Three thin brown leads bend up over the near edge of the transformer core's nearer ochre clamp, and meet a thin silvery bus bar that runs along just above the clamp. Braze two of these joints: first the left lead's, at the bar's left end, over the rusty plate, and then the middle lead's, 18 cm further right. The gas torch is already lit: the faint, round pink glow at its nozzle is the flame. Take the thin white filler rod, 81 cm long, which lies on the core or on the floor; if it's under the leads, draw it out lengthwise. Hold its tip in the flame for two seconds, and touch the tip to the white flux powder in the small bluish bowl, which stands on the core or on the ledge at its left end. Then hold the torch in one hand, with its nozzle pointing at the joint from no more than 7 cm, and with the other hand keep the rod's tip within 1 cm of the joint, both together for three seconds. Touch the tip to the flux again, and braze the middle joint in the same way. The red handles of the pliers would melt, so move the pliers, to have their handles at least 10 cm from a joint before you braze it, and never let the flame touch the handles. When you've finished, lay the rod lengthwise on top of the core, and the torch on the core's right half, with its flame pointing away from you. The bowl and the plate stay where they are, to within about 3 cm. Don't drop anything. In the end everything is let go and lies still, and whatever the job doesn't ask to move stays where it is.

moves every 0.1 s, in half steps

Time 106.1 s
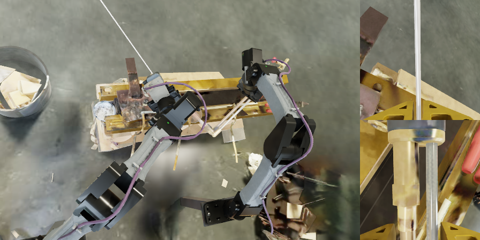C568 R652734335556583505564461434029 L555721328492557582574448543002

L572460509513500465498
L573460509513500465498
L570458509513500465498
L564458506513500465498
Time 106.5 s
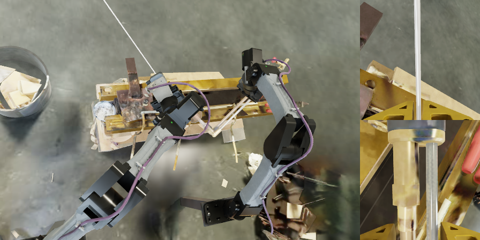C568 R652734335556583505564461434029 L557721329492557582574448543002

L560460506511500465498
L558458505513500465498
L558458507513500465498
L558458505513500465498
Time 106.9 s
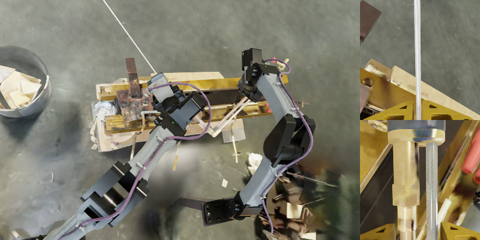C568 R652734335556583505564461434029 L559720329493556582572446543002

L552462507511502469498
L540472506511502473498
L525482508506500478498
L513490507503500486498
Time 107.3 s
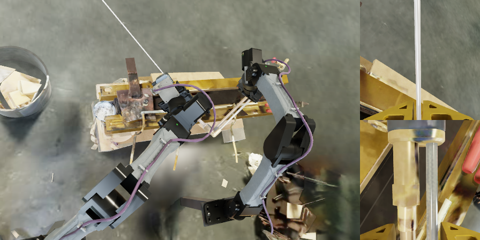C568 R652734335556583505564461434029 L564717329498553585567438541002

L508496505503502492498
L504498502
hold
L496506500
